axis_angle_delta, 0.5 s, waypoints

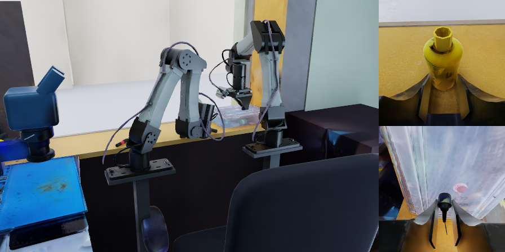R 324 -323 71, -2 0 -100, 99 16 -2, 20. L 267 -10 19, 99 -1 -11, -2 -100 -2, 42. Camera -935 463 474, 88 -36 -32, -38 -93 -1

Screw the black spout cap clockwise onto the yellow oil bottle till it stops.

right position: -0.2 1.0 1.8; rotation: 0.00 0.01 1.00 0.5; gripper: 0.0
left position: -0.1 0.0 0.3; rotation: -0.19 0.09 -0.98 0.5; gripper: 0.0
